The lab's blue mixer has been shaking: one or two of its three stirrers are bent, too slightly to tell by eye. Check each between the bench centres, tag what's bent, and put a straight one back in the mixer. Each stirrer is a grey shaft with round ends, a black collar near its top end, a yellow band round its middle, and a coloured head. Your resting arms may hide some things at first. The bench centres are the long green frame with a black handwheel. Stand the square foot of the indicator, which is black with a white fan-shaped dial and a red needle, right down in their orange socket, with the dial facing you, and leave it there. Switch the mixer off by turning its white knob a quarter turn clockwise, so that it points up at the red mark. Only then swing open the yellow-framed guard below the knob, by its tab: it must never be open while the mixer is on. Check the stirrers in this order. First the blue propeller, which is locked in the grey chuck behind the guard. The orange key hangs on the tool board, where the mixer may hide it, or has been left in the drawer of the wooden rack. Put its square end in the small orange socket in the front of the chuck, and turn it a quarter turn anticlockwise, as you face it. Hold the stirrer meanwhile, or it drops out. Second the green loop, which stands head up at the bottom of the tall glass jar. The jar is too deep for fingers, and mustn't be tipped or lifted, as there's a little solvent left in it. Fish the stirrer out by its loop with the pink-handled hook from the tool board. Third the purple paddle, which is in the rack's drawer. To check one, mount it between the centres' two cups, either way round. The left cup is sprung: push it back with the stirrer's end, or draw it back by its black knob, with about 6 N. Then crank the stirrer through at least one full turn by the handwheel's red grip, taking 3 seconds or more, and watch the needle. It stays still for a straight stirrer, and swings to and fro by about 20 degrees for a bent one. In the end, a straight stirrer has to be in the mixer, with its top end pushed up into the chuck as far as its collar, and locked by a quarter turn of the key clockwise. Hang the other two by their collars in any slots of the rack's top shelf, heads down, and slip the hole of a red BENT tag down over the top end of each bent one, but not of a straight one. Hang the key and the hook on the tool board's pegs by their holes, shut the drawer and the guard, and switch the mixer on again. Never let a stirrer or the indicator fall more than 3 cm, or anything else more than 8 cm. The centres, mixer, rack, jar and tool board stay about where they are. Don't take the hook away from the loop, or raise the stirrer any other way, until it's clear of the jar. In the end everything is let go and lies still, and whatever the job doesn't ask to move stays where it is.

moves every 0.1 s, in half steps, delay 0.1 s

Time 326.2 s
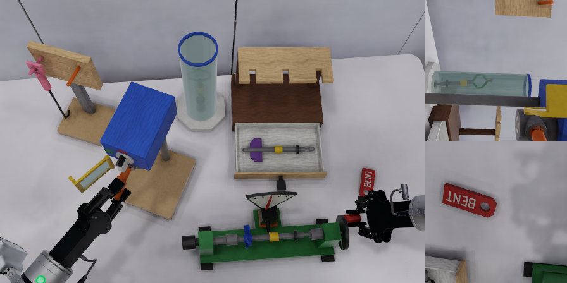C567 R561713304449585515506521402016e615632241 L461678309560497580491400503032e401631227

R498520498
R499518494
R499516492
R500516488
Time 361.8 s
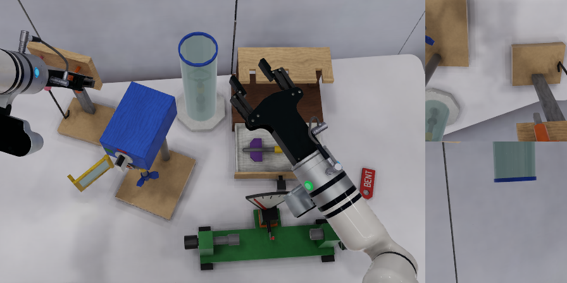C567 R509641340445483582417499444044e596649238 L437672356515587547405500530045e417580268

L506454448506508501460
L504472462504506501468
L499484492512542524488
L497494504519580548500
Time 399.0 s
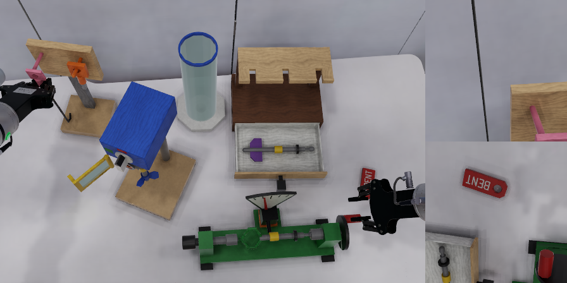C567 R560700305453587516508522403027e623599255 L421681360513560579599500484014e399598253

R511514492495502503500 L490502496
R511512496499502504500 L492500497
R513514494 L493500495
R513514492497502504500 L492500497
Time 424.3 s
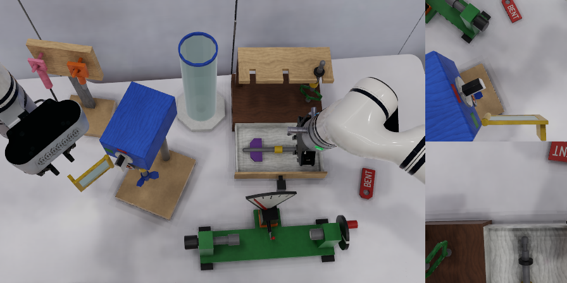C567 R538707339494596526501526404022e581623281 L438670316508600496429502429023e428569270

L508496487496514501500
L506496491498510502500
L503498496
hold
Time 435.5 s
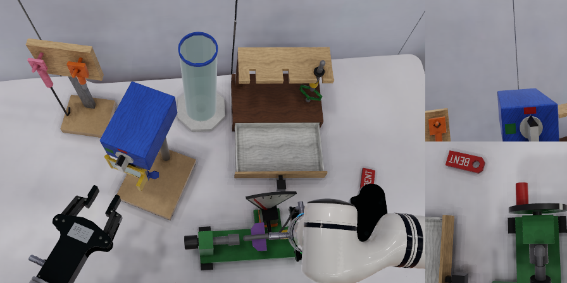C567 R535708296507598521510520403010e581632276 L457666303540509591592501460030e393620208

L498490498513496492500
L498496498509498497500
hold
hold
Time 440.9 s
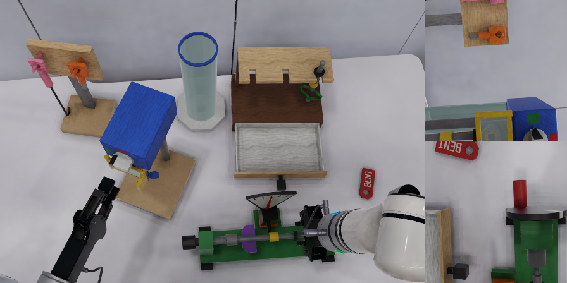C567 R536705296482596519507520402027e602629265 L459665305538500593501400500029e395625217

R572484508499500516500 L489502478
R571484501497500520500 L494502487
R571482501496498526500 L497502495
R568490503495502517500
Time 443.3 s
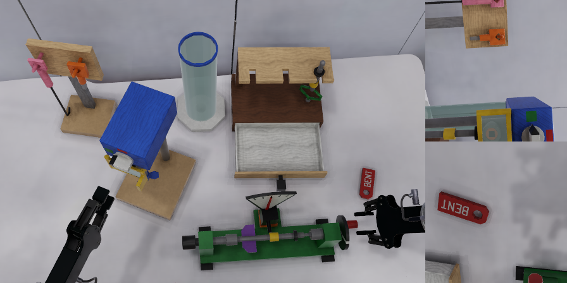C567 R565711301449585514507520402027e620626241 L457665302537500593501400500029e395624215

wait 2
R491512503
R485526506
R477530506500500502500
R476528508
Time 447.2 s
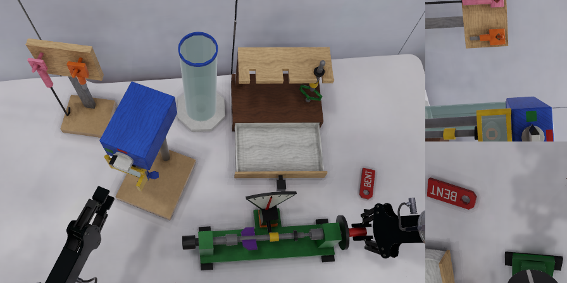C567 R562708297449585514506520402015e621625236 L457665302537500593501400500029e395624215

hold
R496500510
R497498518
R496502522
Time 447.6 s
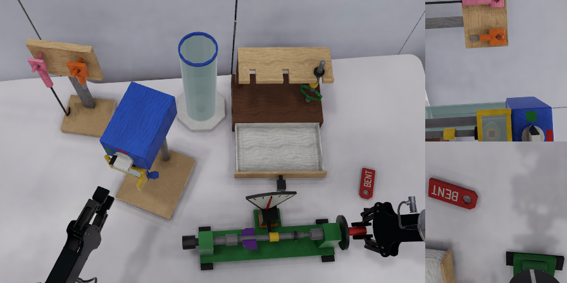C567 R562708298449585514506520402015e621625237 L457665302537500593501400500029e395624215

R497504520
R497508520
R497512518
R497514516
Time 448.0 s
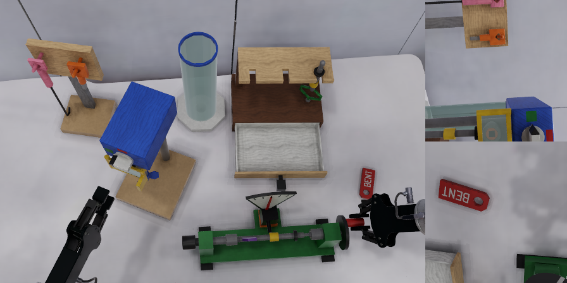C567 R561709302449585514506520402015e619626241 L457665302537500593501400500029e395624215

R498516514
R496518510
R497520508
R497520504
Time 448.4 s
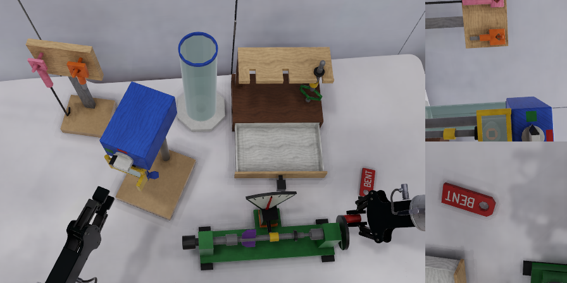C567 R561712304449585514506520402015e617628243 L457665302537500593501400500029e395624215

R498520500
R499520496
R499520494
R498518489
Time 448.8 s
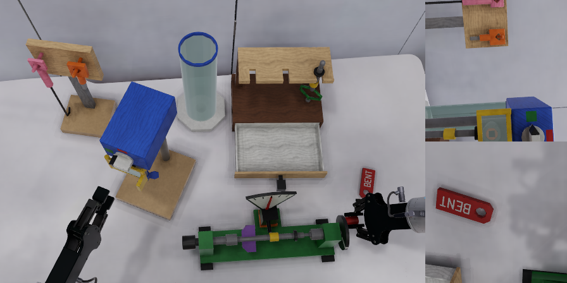C567 R561716303449585514506520402015e616630243 L457665302537500593501400500029e395624215

R498516488
R498512486
R499510484
R499508480
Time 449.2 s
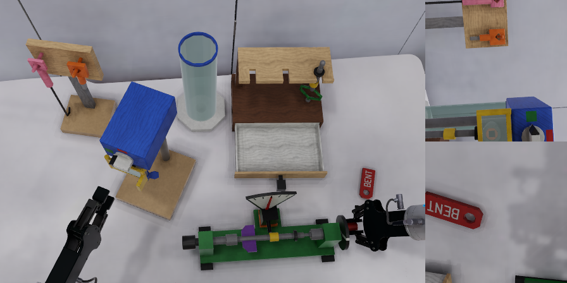C567 R561719301449585514506520402015e616631241 L457665302537500593501400500029e395624215

R500506476
R500502476
R500498476
R498498486
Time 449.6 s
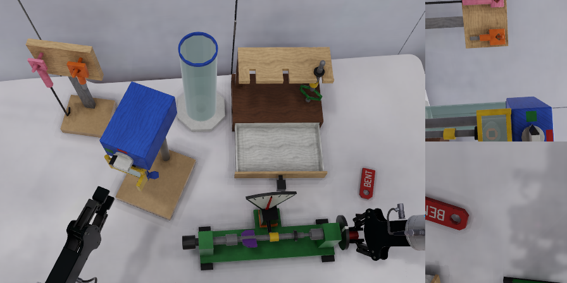C567 R561719297449585515506520402015e617632237 L457665302537500593501400500029e395624215

R499498494e497506491
R498500498500500500514e495508493
R498500498500500500513
R498500498500500500509
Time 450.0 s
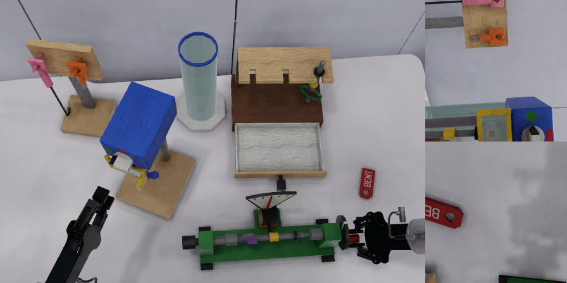C567 R561719296449585515506520402022e617632235 L457665302537500593501400500029e395624215

hold
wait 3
R509476495
R517452493
R510428489
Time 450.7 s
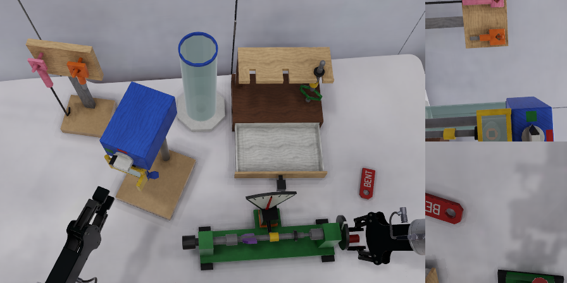C567 R562716295449584515506520402027e618631235 L457665302537500593501400500029e395624215

R497414483
R470436487
R455464491
R438490496
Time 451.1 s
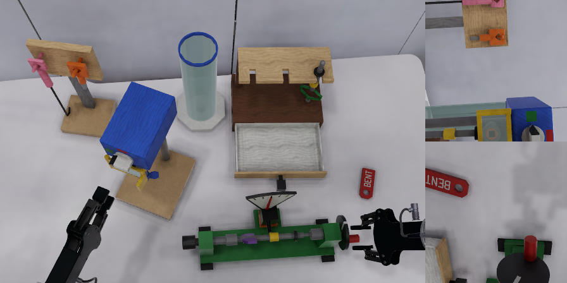C567 R558702293449585514504519402027e622625233 L457665302537500593501400500029e395624215

R431508503e476534520
R431512503e470540521
R431512503
R437512502
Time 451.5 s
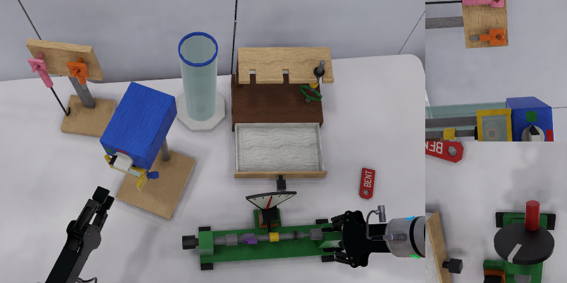C567 R546703292450585514505519402027e618629237 L457665302537500593501400500029e395624215

R445508503
R455506505
R471502503
R475500506
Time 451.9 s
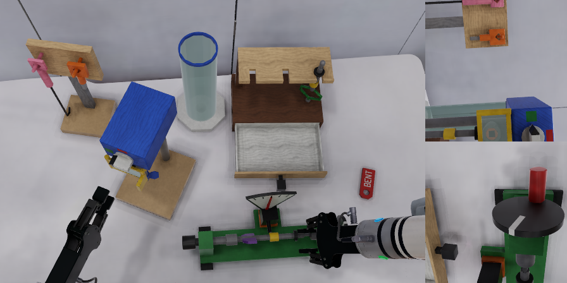C567 R536706292449585514505520402027e614634241 L457665302537500593501400500029e395624215

R477500506
R479498507
R483500505
R485500506
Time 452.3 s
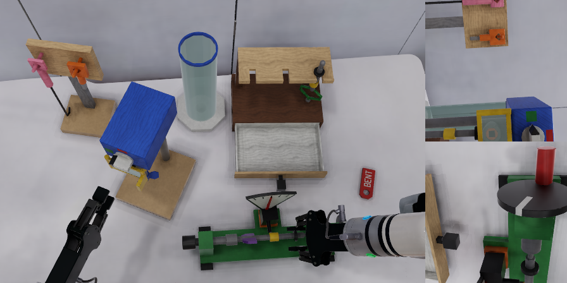C567 R532705293449585515505520402027e611636243 L457665302537500593501400500029e395624215

R485500506
R485502506
R487502504
R493500503
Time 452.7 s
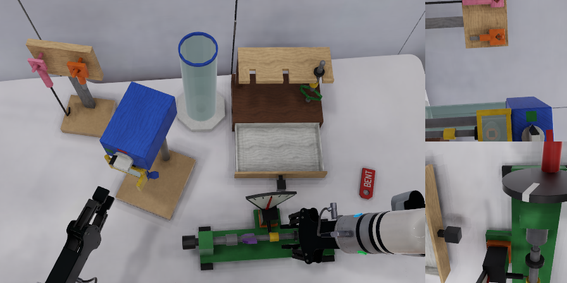C567 R529705294449585515505520402027e610637245 L457665302537500593501400500029e395624215

hold
hold
hold
R496510501
R489516502
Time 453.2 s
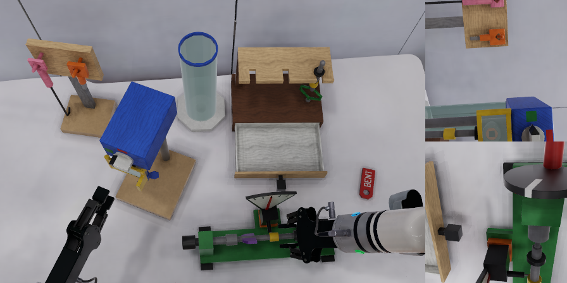C567 R528706294449585515506520402027e609637246 L457665302537500593501400500029e395624215

R479526505501500496500
R470534507501500494500
R475526506
R483516505
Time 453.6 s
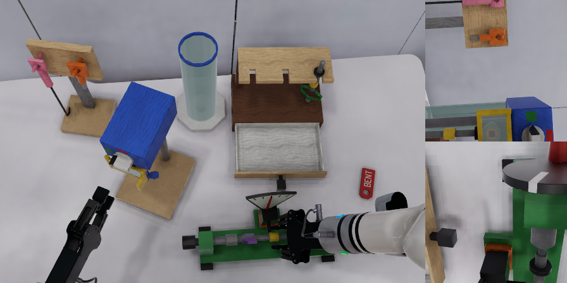C567 R525712295452586515506520402027e605640248 L457665302537500593501400500029e395624215

R493508503502500500479
R496500501502498500479
R498498500500500500489
R500498500500500500492
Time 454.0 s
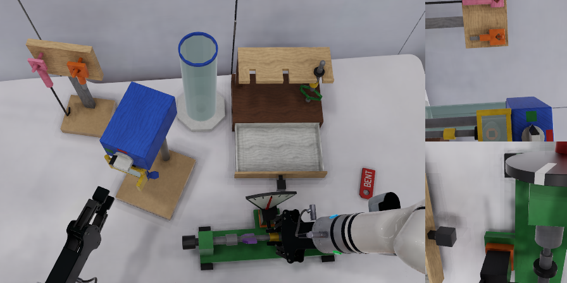C567 R524713295452586515506520402016e603641248 L457665302537500593501400500029e395624215

R498498500500500500492
R498500500500500500492
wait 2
R492498499
R486498500
R480500499
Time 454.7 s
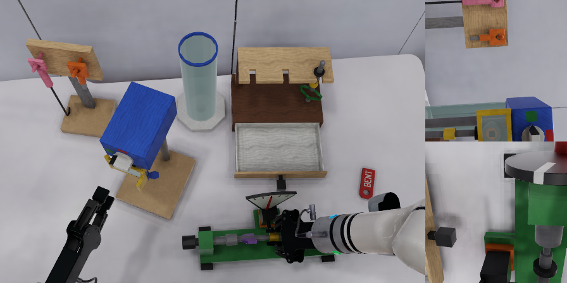C567 R523713295452587515506520402016e603641249 L457665302537500593501400500029e395624215

R476500498
R484496499500498498490
R492494501501498494490
R494490499502498486490
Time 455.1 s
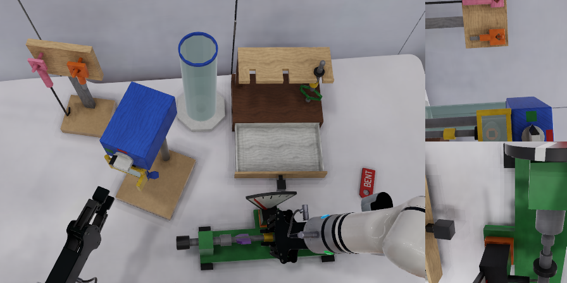C567 R521713295454588515506520402016e600642251 L457665302537500593501400500029e395624215

R492488499503498482490
R496486501503498482490
R502486500501498482490
R520488501502496486490
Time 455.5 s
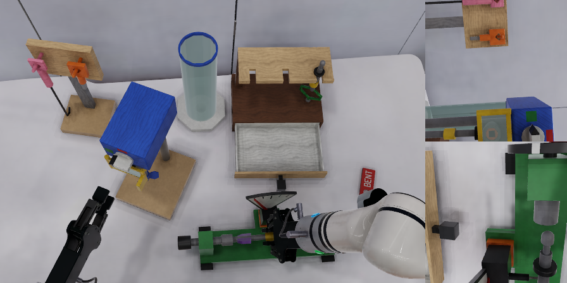C567 R522711295466593516508519402016e597641257 L457665302537500593501400500029e395624215

R534490504501496492490
R530492501501500496490
R526496500501500496490
R518480501
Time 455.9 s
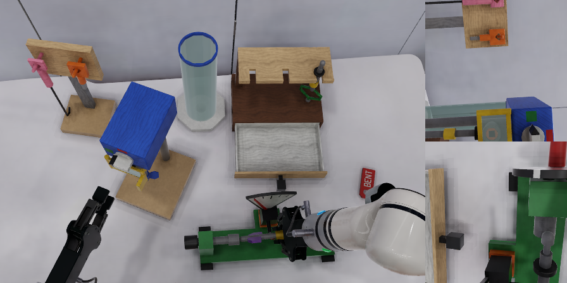C567 R527709296471594516511520403016e597639259 L457665302537500593501400500029e395624215

R510462504
R503432517507492495490
R506410527514484490490
R506400537518478489490
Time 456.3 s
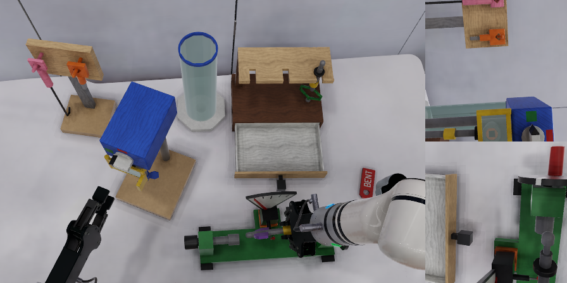C567 R529699297473595517515522403016e598634264 L457665302537500593501400500029e395624215

R508402540520476487490
R507422546523476485490
R506442550523476483490
R505470554523478483490
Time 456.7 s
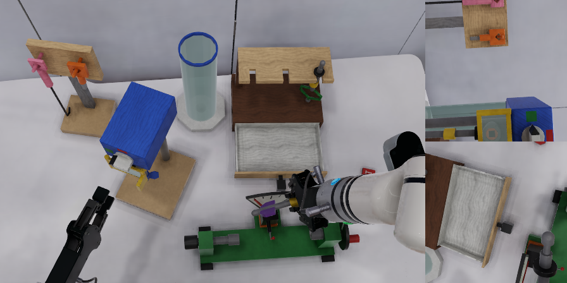C567 R530682305478594527533533412016e596624274 L457665302537500593501400500029e395624215

R505490558525480484490
R504506560525480482490
R502512561525480482490
R500514561525480484490
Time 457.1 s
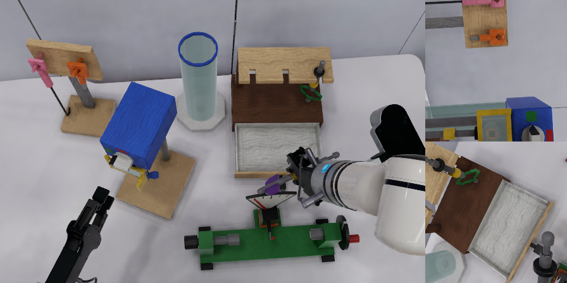C567 R531680316485590540552542425016e593620278 L457665302537500593501400500029e395624215

R500516561525480482490
R502516561526482480490
R500514559524480480490
R500514559522482479490
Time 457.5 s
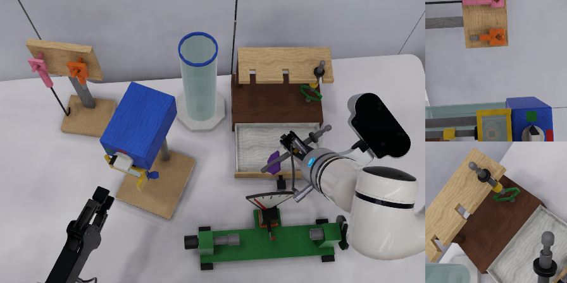C567 R531684328491584554568545442016e591620279 L457665302537500593501400500029e395624215

R502514561522484477490
R500514561522482475490
R500516559522482475490
R499514557522484475490
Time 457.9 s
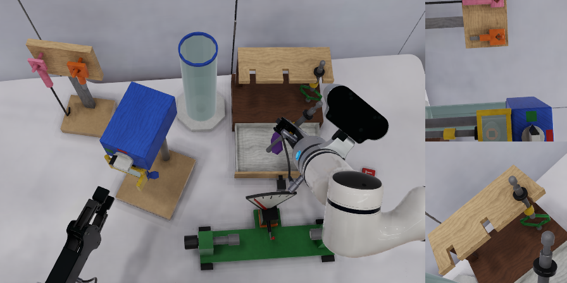C567 R532688341497575566582539459016e587621280 L457665302537500593501400500029e395624215

R498514552521484473490
R496512548521484473490
R496510540518484475490
R496506524511490484490
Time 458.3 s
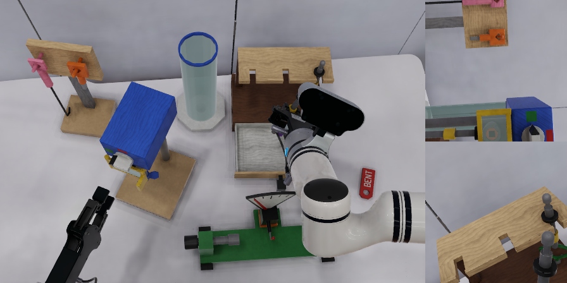C567 R533691351503565576593527474016e581623281 L457665302537500593501400500029e395624215

R494506521511490484490
R498508524513488480490
R495506517511490484490
R495504515510492486490
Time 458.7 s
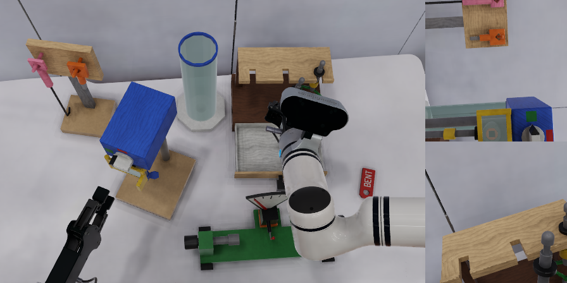C567 R532692355504558582597516483016e577625281 L457665302537500593501400500029e395624215

R495504515511492484490
R498506514511492484490
R496504512508492487490
R498504510506494487490
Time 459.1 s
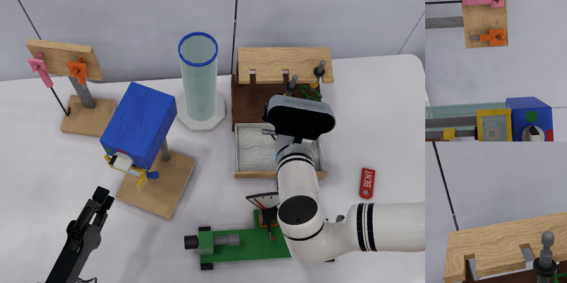C567 R532693358506551586599506490016e573626281 L457665302537500593501400500029e395624215

R498502512508494487490
R497502508505496493490
hold
hold
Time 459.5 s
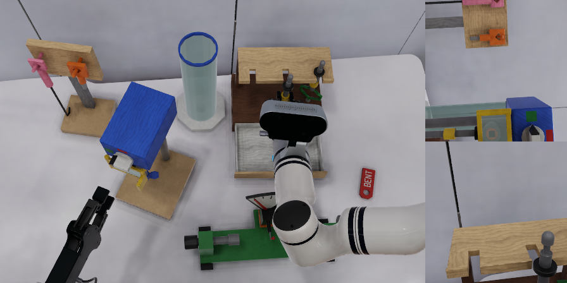C567 R531694359506548588600500493016e571628280 L457665302537500593501400500029e395624215

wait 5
R500500502
R501500504
R501500506504500499490
R500500510
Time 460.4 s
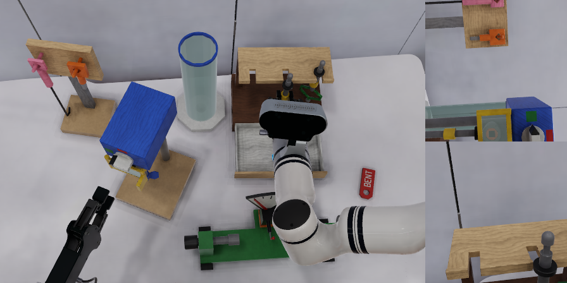C567 R531694360506547588600500493016e571628280 L457665302537500593501400500029e395624215

R500502510504500501490
R500500510
R500502510
R502502512
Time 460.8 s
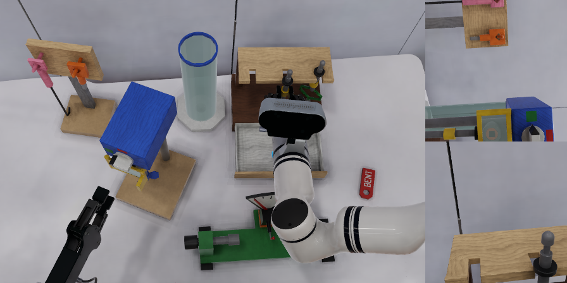C567 R531694362506544589600500493016e570628280 L457665302537500593501400500029e395624215

R502500514
R500500514
R501500508
R501502508
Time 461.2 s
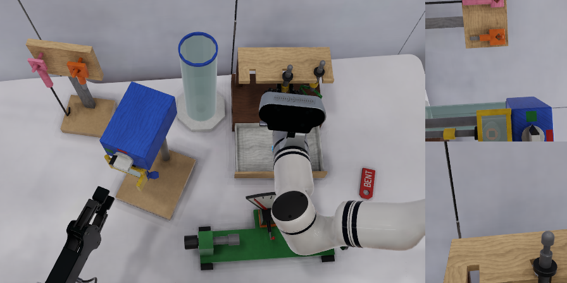C567 R532694365506544589600500493016e569628280 L457665302537500593501400500029e395624215

R500502512
R500502512
R500504510
R500508510
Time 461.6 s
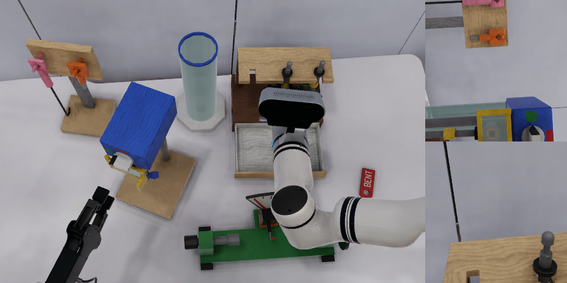C567 R532694367506544589600500493016e568628280 L457665302537500593501400500029e395624215

R499506508
R499506504
R500508502
R500506500
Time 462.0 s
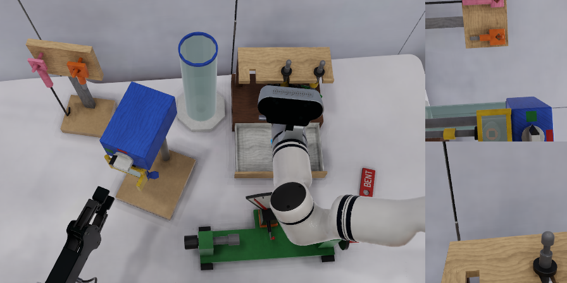C567 R531696369506544589600500493016e567628280 L457665302537500593501400500029e395624215

hold
hold
hold
R502502500500500500514
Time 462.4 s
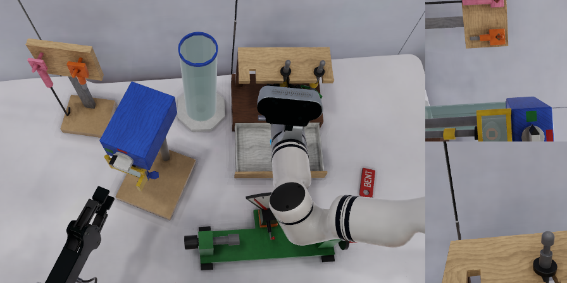C567 R531696369506544589600500493016e567629280 L457665302537500593501400500029e395624215

R502502500500500500513
R502502498500500500510
hold
hold
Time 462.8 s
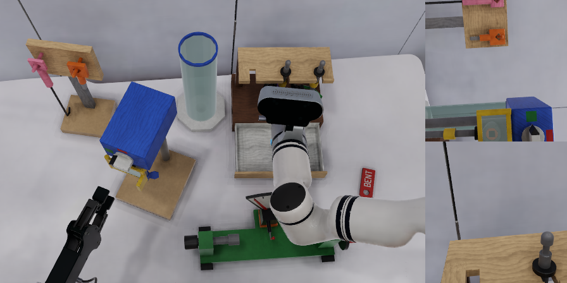C567 R531696369506544590600500494027e567629280 L457665302537500593501400500029e394624215

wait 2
R500494490
R499490480
R504486460498500500500
R511482443494498499500
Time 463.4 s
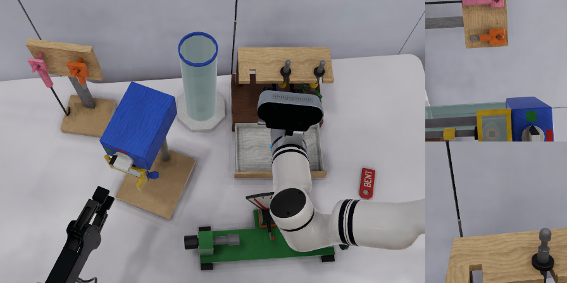C567 R531695365505545589600500494027e569628280 L457665302537500593501400500029e394624215

R528494440486496498472
R544506444480496497472
R547510451480498497485
R543514450478498500500
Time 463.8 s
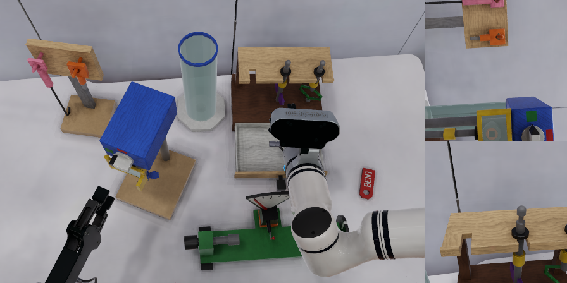C567 R535695352503554584600499498000e579625280 L457665302537500593501400500029e394624215

R541518446475498502500
R541518450478500500500
R537520449477500502500
R533522445477498504500
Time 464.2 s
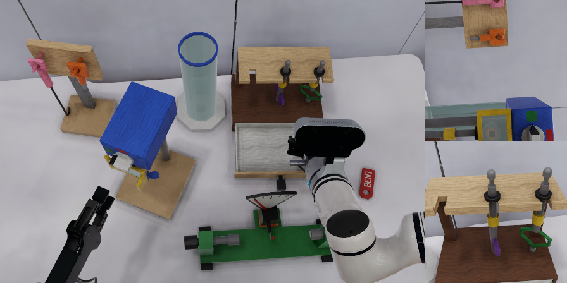C567 R542699341501568574600499499000e589620280 L457665302537500593501400500029e394624215

R535522449477498504500
R534528451477500502500
R533532449475500502500
R523528457479500503500
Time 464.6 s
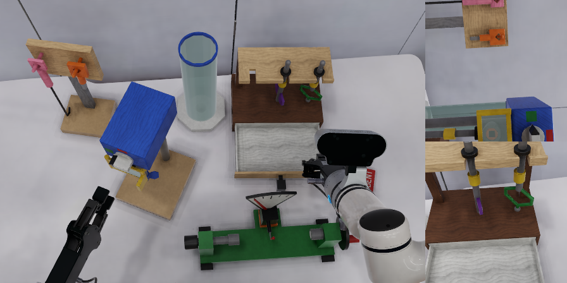C567 R548705329498579561600502501000e597616278 L457665302537500593501400500029e394624215

R512540478482500501500
R502560488480500499500
R497552493484500497500
R487550508488500498500
